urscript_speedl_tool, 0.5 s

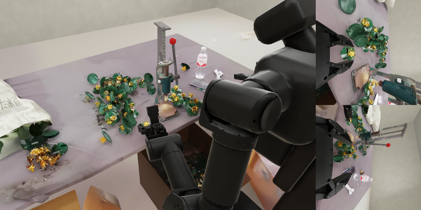R 338 595 907, -66 26 71, 73 0 68, 108. L -55 778 772, -29 51 81, 94 0 33, 55. Camera 815, 0 64 77, 100 0 0

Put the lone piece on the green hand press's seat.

speedl(in_tool([0.000, 0.000, 0.000, 0.00, 0.00, 0.00]), a=5) # right
rq_move(0) # right
speedl(in_tool([0.000, -0.001, 0.022, 0.00, 0.00, 0.00]), a=5) # left
rq_move(236) # left
